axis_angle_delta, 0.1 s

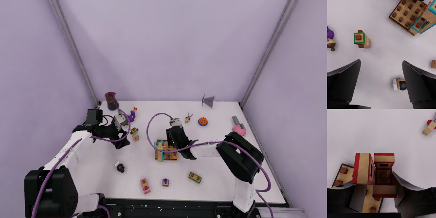R 391 -30 58, 85 21 -48, 25 -97 2, 47. L 320 230 161, 46 -68 -58, -83 -55 -1, 85. Camera -126 16 825, 70 2 -71, 2 -100 -1

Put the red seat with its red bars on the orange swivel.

right position: -2.0 -0.7 2.3; rotation: 0.31 -0.53 -0.79 6.3; gripper: 0.1
left position: 0.0 0.0 0.0; gripper: 8.5
